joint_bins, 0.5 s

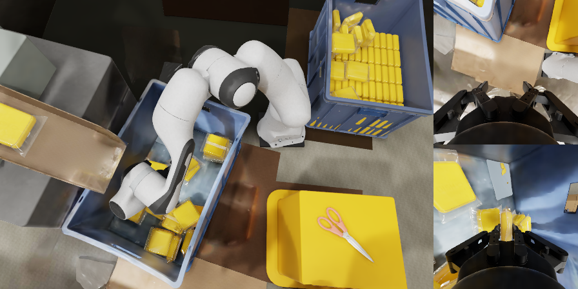R joints 5 38 35 -100 -28 81 45, 409 -169 126, -45 -59 -67, -42 -52 74, 26. L joints 0 -40 1 -153 1 112 46, 331 387 311, 0 0 -100, -100 1 0, 85. Camera 258 96 1152, 0 -33 -94, -100 0 0

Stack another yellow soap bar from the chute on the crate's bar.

128 132 124 122 127 138 130 0 128 128 128 128 128 128 128 255
